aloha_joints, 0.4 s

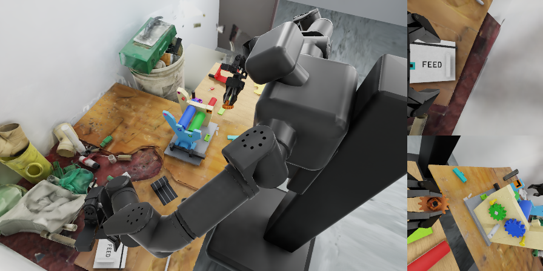R joints 12 -76 23 -99 -41 4 55, 272 -303 81, -1 76 -64, 91 -27 -33, 27. L joints -66 58 -98 -84 162 -65 74, 397 531 84, -17 48 -86, 89 44 7, 85. Camera -1 540 1028, 25 -52 -82, -90 -44 0
[-1.155, 1.009, -1.712, -1.469, 2.826, -1.134, 1.284, 0.79, 0.217, -1.326, 0.409, -1.731, -0.718, 0.063, 0.966, 0.25]

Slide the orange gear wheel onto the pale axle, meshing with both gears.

[-1.155, 1.009, -1.712, -1.469, 2.826, -1.134, 1.284, 0.79, 0.085, -1.166, 0.410, -1.572, -0.867, 0.201, 1.140, 0.00]
